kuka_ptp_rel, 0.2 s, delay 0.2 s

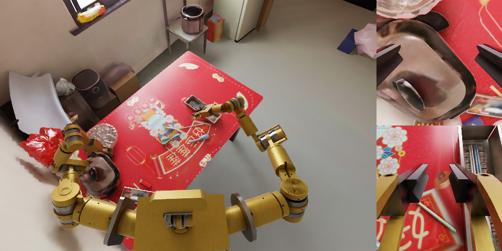R joints -33 71 60 -62 47 72 -16, 665 -92 97, 42 45 -79, 73 -68 0, 30. L joints 33 48 -64 -115 -77 136 -68, 354 491 124, 3 0 -100, 0 -100 0, 91. Camera -86 -33 1300, 48 0 -88, -3 -100 -1

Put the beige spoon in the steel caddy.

R: PTP_REL {A1 -0.08, A2 3.93, A3 -0.27, A4 3.39, A5 2.12, A6 -2.09, A7 -7.33}
R: GRIP(30.8)
